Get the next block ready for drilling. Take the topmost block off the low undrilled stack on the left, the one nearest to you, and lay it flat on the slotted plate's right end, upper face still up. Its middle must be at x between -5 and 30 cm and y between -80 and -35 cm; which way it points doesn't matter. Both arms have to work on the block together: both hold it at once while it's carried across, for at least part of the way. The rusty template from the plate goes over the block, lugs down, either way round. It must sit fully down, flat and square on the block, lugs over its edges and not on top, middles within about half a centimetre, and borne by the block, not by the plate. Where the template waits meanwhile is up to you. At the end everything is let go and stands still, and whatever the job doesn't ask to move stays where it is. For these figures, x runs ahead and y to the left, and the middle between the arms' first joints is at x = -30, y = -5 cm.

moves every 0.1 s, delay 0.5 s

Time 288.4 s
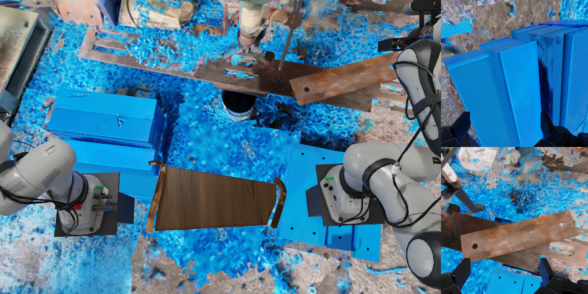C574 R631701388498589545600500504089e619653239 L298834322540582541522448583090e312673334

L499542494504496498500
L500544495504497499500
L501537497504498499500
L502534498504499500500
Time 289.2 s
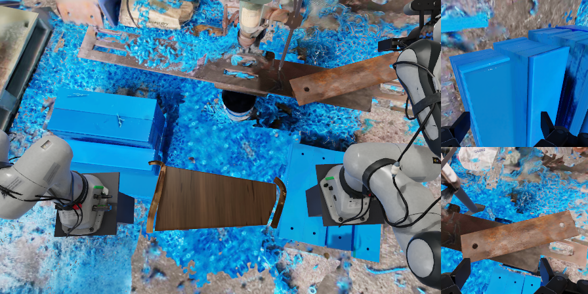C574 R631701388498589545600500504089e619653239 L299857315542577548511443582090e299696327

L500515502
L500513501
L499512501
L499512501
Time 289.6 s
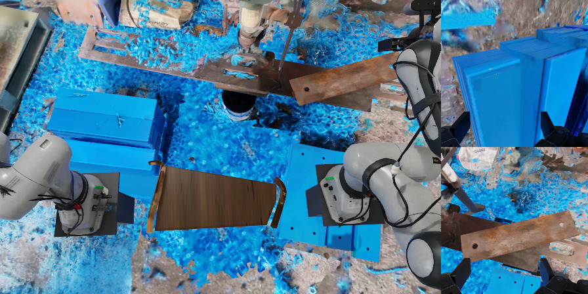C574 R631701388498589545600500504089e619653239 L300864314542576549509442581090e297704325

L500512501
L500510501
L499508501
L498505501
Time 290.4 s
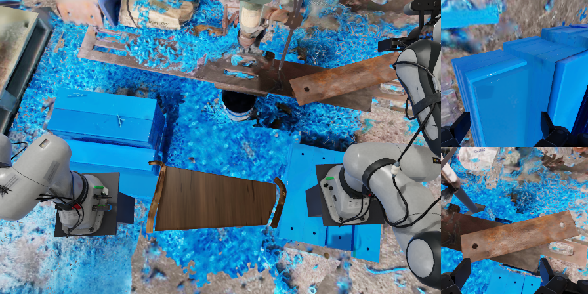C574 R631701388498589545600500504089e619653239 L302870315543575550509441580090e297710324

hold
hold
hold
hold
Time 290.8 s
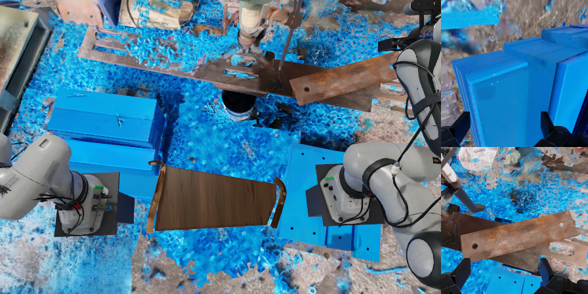C574 R631701388498589545600500504089e619653239 L301871315542575550509441580090e297711323

hold
L501513500
L501524499
L501532499
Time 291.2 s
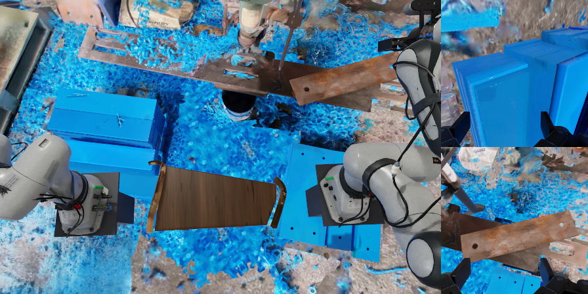C574 R631701388498589545600500504089e619653239 L301871315541576551510441580090e296712323

L501528498
L501526498
L499522498
L498519499e498515487
L497517500e497512486
L498514500
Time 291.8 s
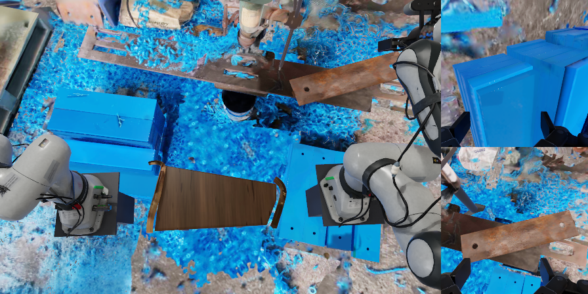C574 R631701388498589545600500504089e619653239 L302877315541576551510441580090e296716322

L499511499
L500510498
L501509498
L502509498e498507489
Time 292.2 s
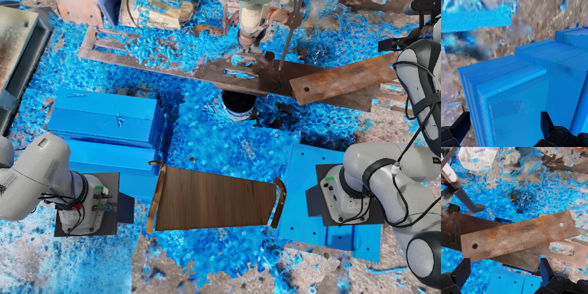C574 R631701388498589545600500504089e619653239 L302883314540576551510441580090e296721320

L502506499e497504490
L502503499
hold
L501499498
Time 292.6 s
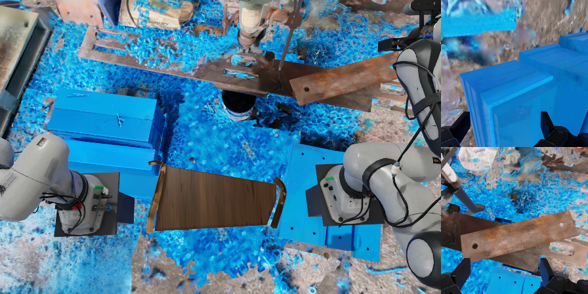C574 R631701388498589545600500504089e619653239 L302886315539576552509441580090e296724317

L502499498
hold
hold
hold
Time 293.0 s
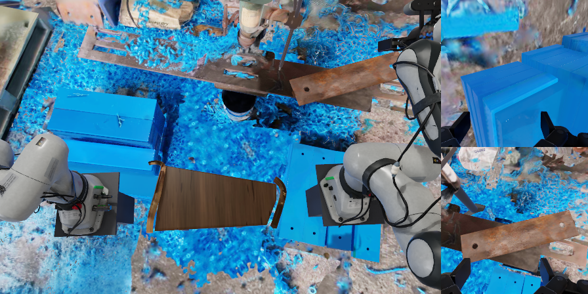C574 R631701388498589545600500504089e619653239 L302889315539576552510441580090e295725316

hold
hold
L500502500
L500505500
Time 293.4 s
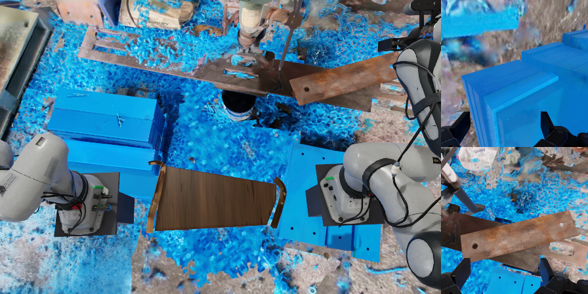C574 R631701388498589545600500504089e619653239 L302888314540576551511441580090e295725315

L500508499
L500510499
L500510499e499508491
L500509499e499507491
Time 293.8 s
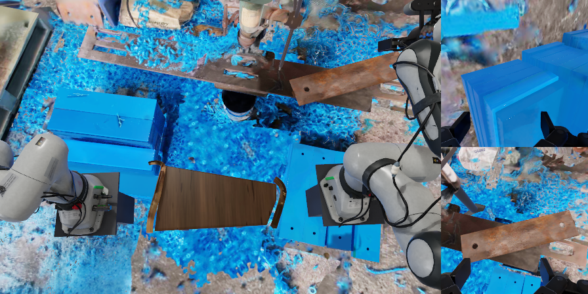C574 R631701388498589545600500504089e619653239 L302888314541576551510441580090e295725315

L499510500
L499512500
L499513499
L499515499
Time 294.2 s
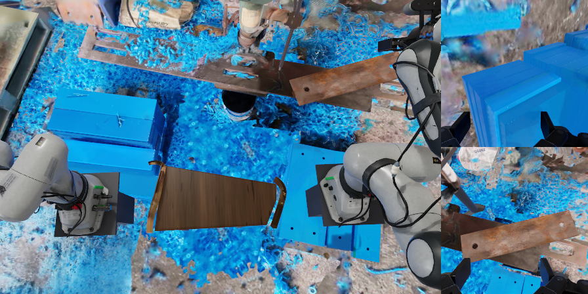C574 R631701388498589545600500504089e619653239 L302890314541576551510441580090e295726314

L499516498
L499517497
L499518495
L499519492
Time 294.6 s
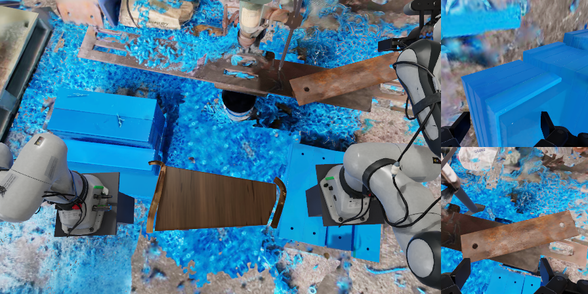C574 R631701388498589545600500504089e619653239 L302890314542575552509439579090e295727312

L498521488e501516487
L498522484497499501500e501517483
L497523479497499501500
L497523474496499502500
L496523468494499502500
L495523463493500503500
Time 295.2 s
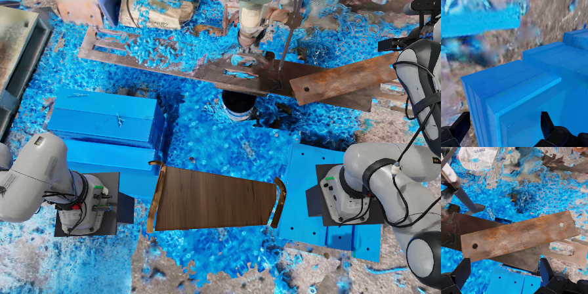C574 R631701388498589545600500504089e619653239 L302890315542574553510439578090e294727310

L495525460493501503500e502518482
L495524457493501503500e502517481
L495526455493501503500
L496524456493500503500
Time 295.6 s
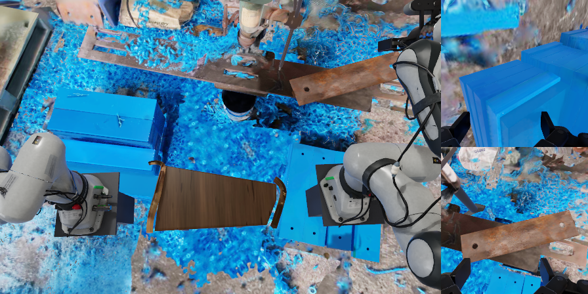C574 R631701388498589545600500504089e619653239 L302890314542572556507436577090e293728306

L497525455492501503500e503517482
L496526452492502503500e504519479
L496529451492501503500
L498531452492502503500e505523479
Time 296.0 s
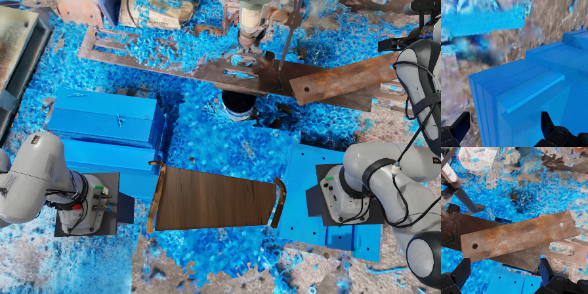C574 R631701388498589545600500504089e619653239 L301890310542571556507436576090e293728302

L497532451492502503500e506524477
L498532451491502503500e506523476
L498533451492502503500
L499535454491501503500
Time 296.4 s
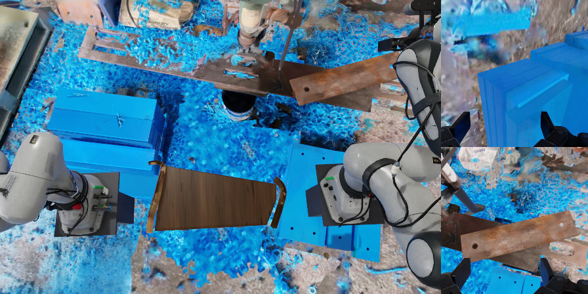C574 R631701388498589545600500504089e619653239 L301890308542571557506435576090e292729299

L500537458491501503500e508527485
L500537461491502503500e509527487
L500537461490502503500e509527490
L500537463490502503500
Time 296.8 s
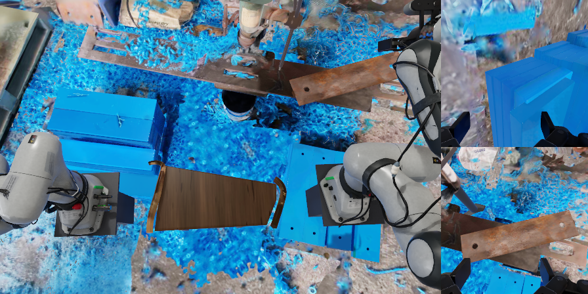C574 R631701388498589545600500504089e619653239 L300890303542570557507434575090e292729295

L501536464489501504500
L501536464488502504500e508525498
L501536465489502504500
L500500500500500500500
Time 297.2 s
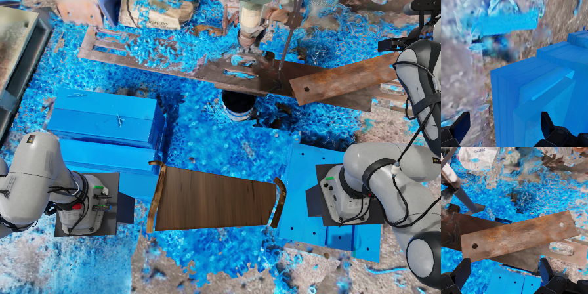C574 R631701388498589545600500504089e619653239 L299890302542569558506433574090e292730292

hold
L500499500
hold
hold
hold
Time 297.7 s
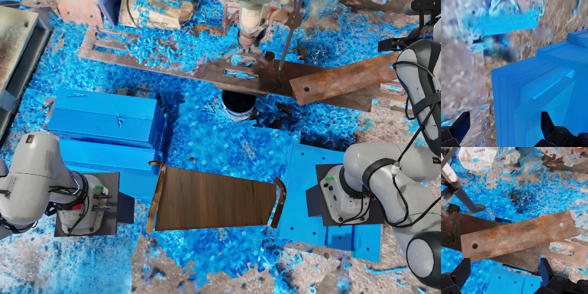C574 R631701388498589545600500504089e619653239 L299891302542569559506433574090e292730290

hold
hold
hold
L500501500
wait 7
L500518500
L500521500
L500522500
L500523500
L500523496
L499523492
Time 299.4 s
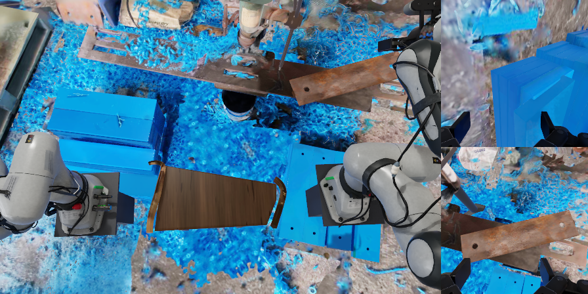C574 R631701388498589545600500504089e619653239 L299890302543569559506433574090e292730289

L499523488
L498523485497500501500
L498523481496500501500e507519487
L498524477496500502500e507518485
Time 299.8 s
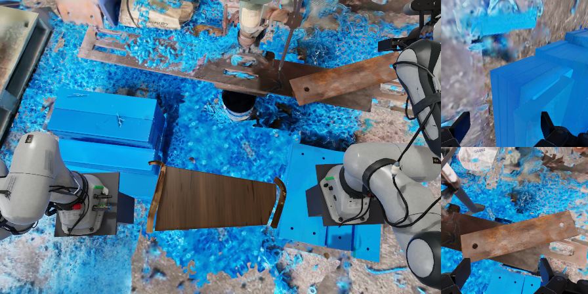C574 R631701388498589545600500504089e619653239 L300891302543567560506431572090e292731288

L497524477495500502500
L497525474495499503500
L497525473494500502500
L497526474494501502500
